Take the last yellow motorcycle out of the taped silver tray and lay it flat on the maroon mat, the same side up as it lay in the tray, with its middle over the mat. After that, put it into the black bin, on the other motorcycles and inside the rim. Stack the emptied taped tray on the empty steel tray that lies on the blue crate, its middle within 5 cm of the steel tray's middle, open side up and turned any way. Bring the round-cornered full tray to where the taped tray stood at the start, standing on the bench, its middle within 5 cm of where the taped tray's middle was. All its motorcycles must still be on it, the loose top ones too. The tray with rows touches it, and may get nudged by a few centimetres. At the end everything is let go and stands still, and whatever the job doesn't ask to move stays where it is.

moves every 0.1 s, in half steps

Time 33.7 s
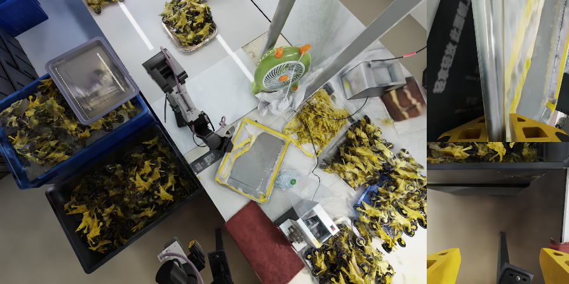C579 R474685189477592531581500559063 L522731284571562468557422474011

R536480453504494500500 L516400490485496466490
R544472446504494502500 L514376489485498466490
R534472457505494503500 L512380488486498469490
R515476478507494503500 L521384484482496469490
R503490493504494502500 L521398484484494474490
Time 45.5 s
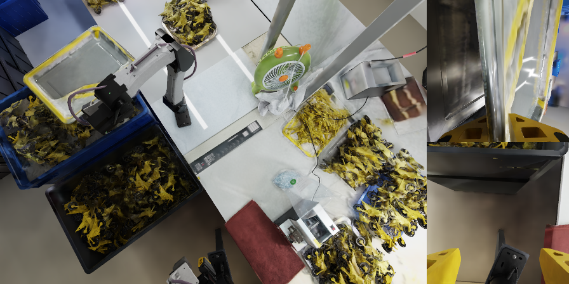C579 R482679179475591532578500562063 L400670332435552555466415540010

L502542501
L502548501
L504542502
L505532504
L503528504
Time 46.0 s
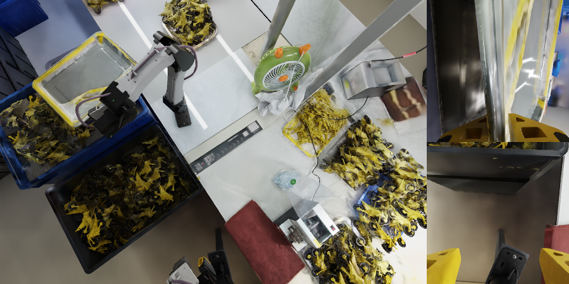C579 R482679179475591532578500562063 L400678331436552556465415539010

L503524504
L503518504
L505516504
L503518504
L503518504
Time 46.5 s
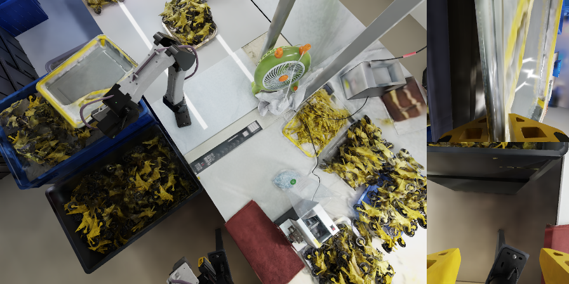C579 R482679179475591532578500562063 L400682331435552556465415539010

L504516502
L504514502
L504508502496500505490
L502506501496502505490
L501502503494502504514
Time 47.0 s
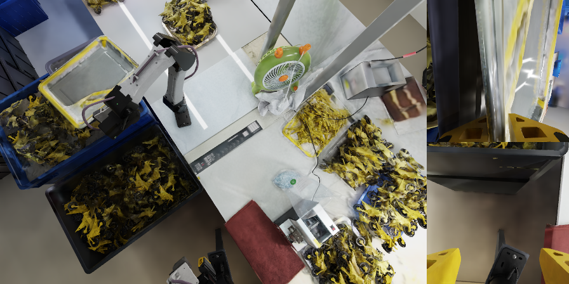C579 R482679179475591532578500562063 L400684332436552556465415539011

L501502503494502504507
L502504501495500502515
L505510498492500498508
L505514498493500497506
L506514496494500495500
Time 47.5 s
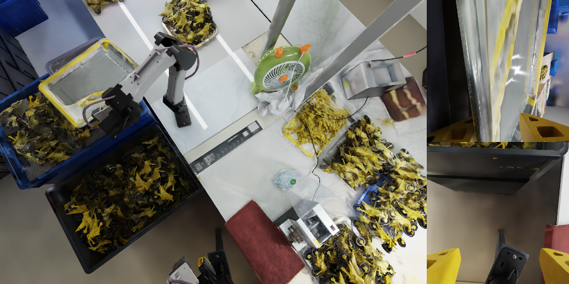C579 R482679179475591532578500562063 L400682332434549557468413538028

L504514495494500495500
L504510495494500495500
L504508497495500496500
L503506499
L501506498
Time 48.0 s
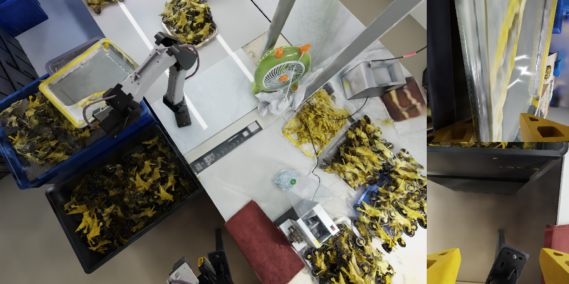C579 R482679179475591532578500562063 L400683332435551555467415540028

L501504498
L501504498
L501504498
L501504498
L501504498
L501504498
L501504498
L501504498
hold
L501502498
L501500498
L501496498
L501492498
L506488492
L509482486
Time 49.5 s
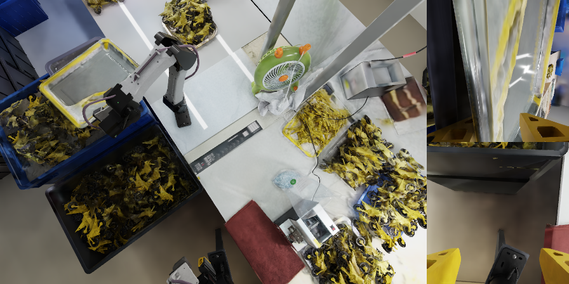C579 R482679179475591532578500562063 L401684332437553556465416541028

L514472480498494504500
L516460472496488509500
L518446467497478512500
L519438465496472513500
L516438472496472513500
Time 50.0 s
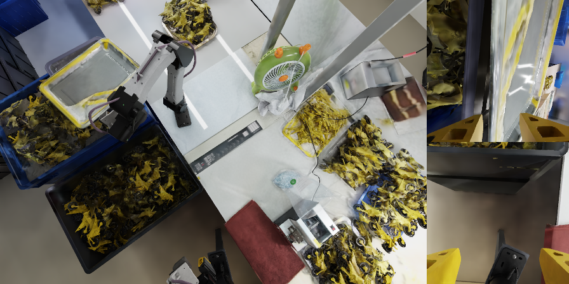C579 R482679179475591532578500562063 L407680327432555548458417536028

L512442479496474513500
L505456489497484510500
L498466495500490509500
L495470497503494508500
L495472497503494508500
L495472497503494508500
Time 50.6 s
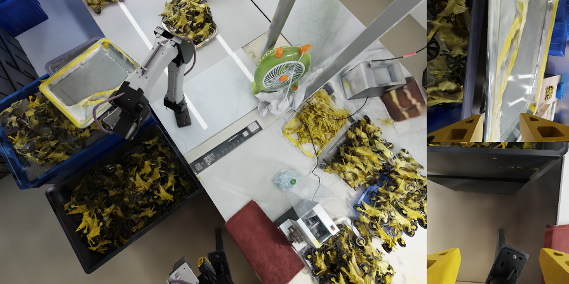C579 R482679179475591532578500562063 L408677325428556542457417536028

L495472497503494508500
L496476500503494508500
L496482503503496508500
L496488503504498506500
L497492501
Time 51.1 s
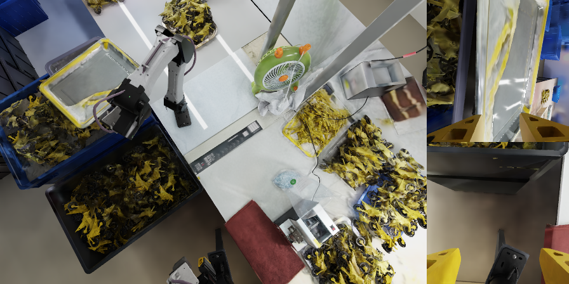C579 R482679179475591532578500562063 L408674325425553540459416534028

hold
hold
hold
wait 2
L503506488499496497500
L508510479498492495500
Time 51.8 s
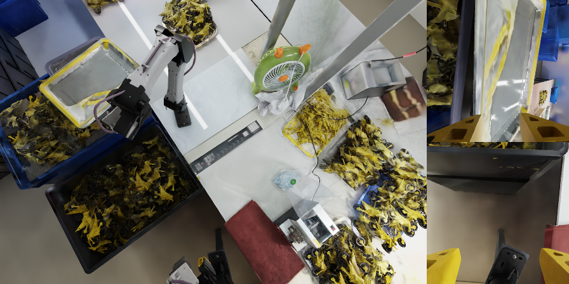C579 R482679179475591532578500562063 L408673324424552539459415533028

L519522456497484492500
L528532438497478488500
L524530450494484488500
L530534452495484487500
L539538448494480484500
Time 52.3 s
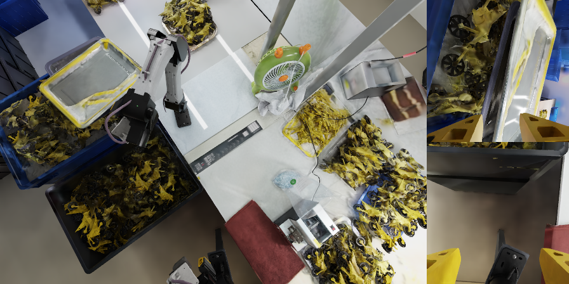C579 R482679179475591532578500562063 L412677313421555526450417525028

L545544439497476483500
L552548443499476479500
L558550448501476480500
L562552450501476479500
L568554455503476479500
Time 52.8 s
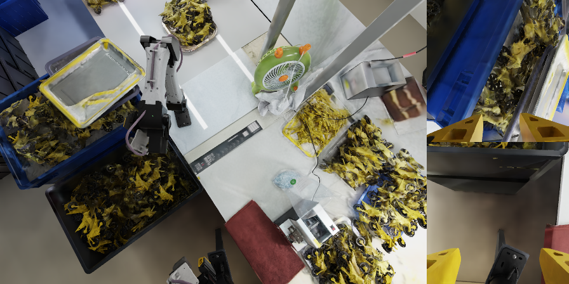C579 R482679179475591532578500562063 L423682300422562509439422512028

L572556461505476480500
L573558464505478480500
L576558472507478481500
L579558478509478482500
L582558482510478483500
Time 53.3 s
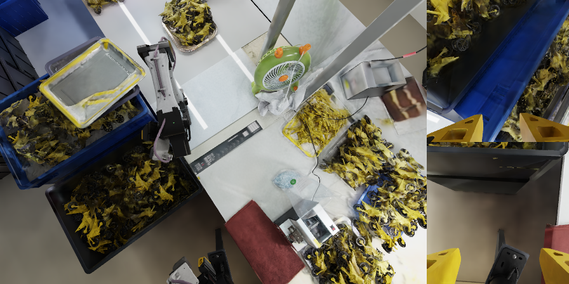C579 R482679179475591532578500562063 L438689291428569494431427495028

L554548493509488486500
L557548501509488486500
L566548505511484486500
L582554504514478485500
L556546507511488487500
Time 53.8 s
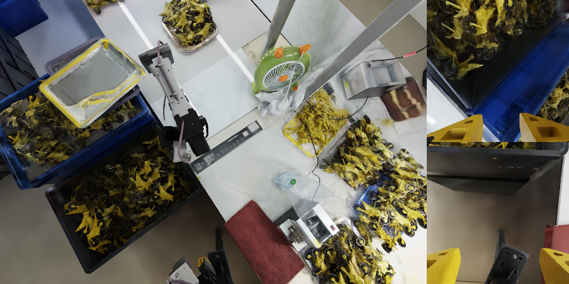C579 R482679179475591532578500562063 L452694289434574486429432480028

L557544516511488486500
L565542522511484486500
L577544524514480485500
L580544532515480483506
L581540539516480481506
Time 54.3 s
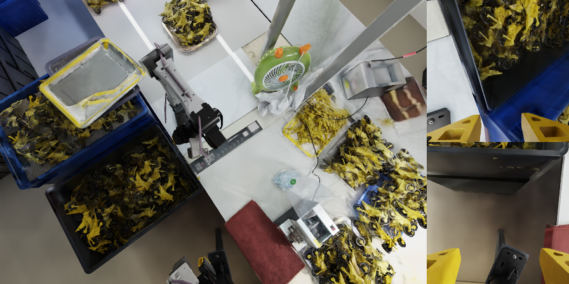C579 R482679179475591532578500562063 L467698291443579478429439464032

L578538542516480481500
L575536547518480480500
L575534552518480480500
L571530554519482483500
L568528562519482483506
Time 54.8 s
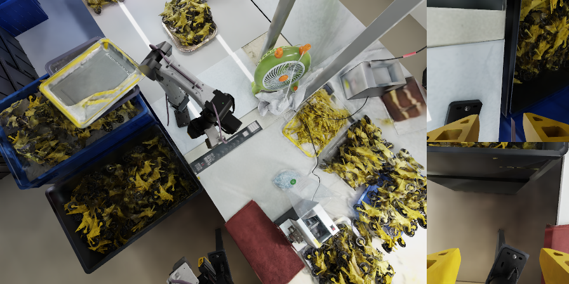C579 R482679179475591532578500562063 L482702299456586474433449445035

L566526565519480483506
L564522566519480483500
L559520571521480484500
L558518577523480484500
L556516578523482484500
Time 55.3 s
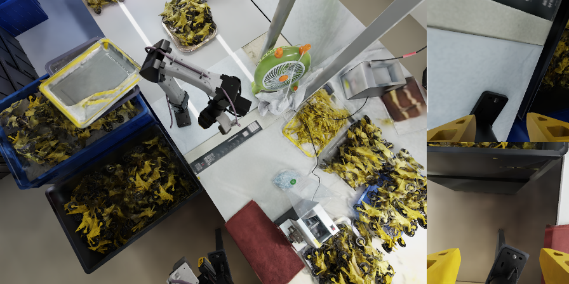C579 R482679179475591532578500562063 L493704311467591475443460428039

L550514582525482485505
L545514586527482486505
L541514586526482488500
L535512592527480491500
L529510596528480492500
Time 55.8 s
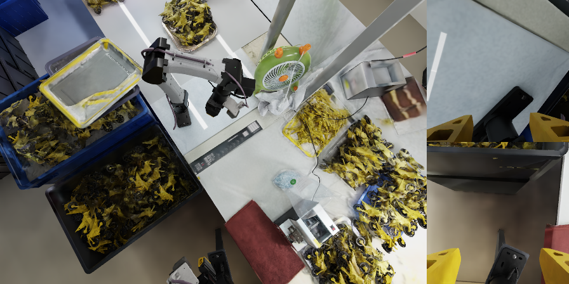C579 R482679179475591532578500562063 L501705327477595481457472414043

L526510594528480493500
L518508595528482493500
L512508599528480493500
L509508597528482493500
L503506599528482492500
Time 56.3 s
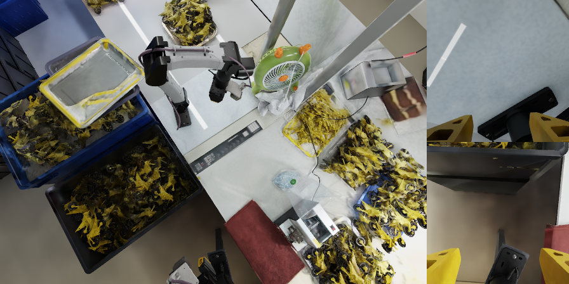C579 R482679179475591532578500562063 L504706344483598488474484405043

L496504600528480492500
L491502598528480492500
L483500596529482494500
L475500594530482497500
L470500590529482499500
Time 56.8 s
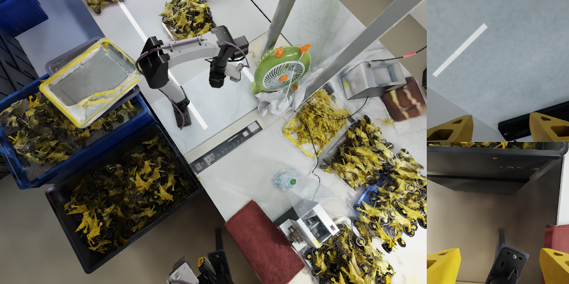C579 R482679179475591532578500562063 L503706362491600498493498400043

L459500589529480500500
L451500588530478503500
L449502582529480505500
L444504580528480507500
L439506580527478509500
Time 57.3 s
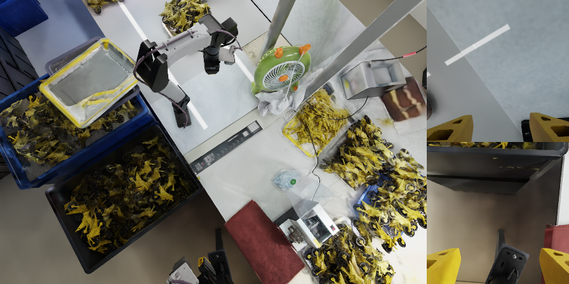C579 R482679179475591532578500562063 L496705379494599512512512402043

L441506572524478509500
L451510574524478509500
L464516580524478509500
L469520574520480510500
L481530571514482511500
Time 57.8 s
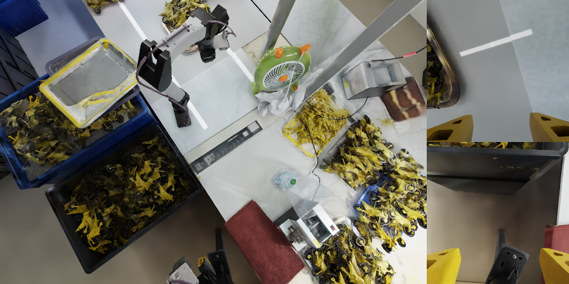C579 R482679179475591532578500562063 L491705395493597524529525408043

L495532575515482510500
L506532580517480506500
L502520561515482505500
L506512565518480504500
L510514576519478502500
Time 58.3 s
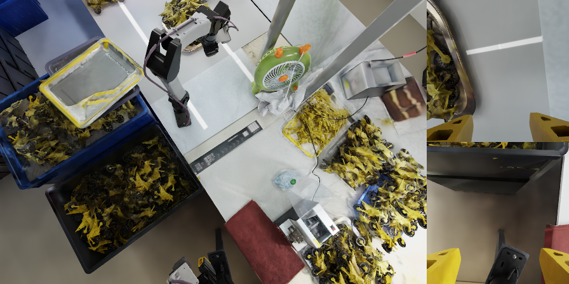C579 R482679179475591532578500562063 L494711407491595530538531413043

L514518587520476501500
L505518567516480503500
L504514557515482505500
L503510555515482505500
L503508555516482503500
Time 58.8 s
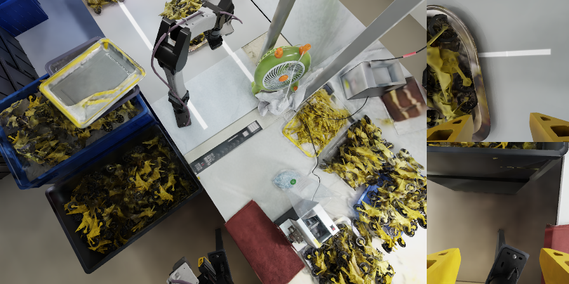C579 R482679179475591532578500562063 L498715419490593535547535419043

L500508547513484504500
L499506539512486503500
L498504537511488505500
L494502526511490505500
L494502526511492505500
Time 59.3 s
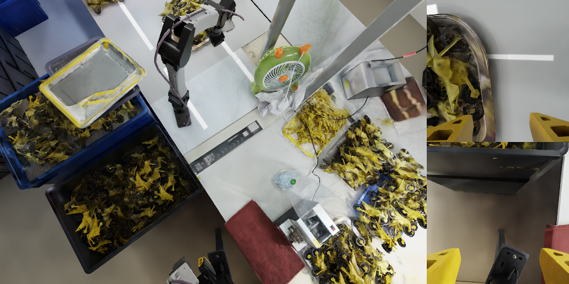C579 R482679179475591532578500562063 L500717424489592537551537423043

L494502526511492505500
L495506529508490506500
L497506530508490506500
L494504526509490504500
L492500521509492504500
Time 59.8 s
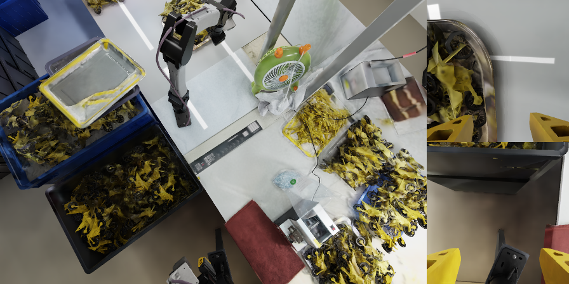C579 R482679179475591532578500562063 L501718427489592538553538424043

L492498516508494506500
L491498514508494506500
L491500514508494506500
L491500514508494506500
L493502510505496507500
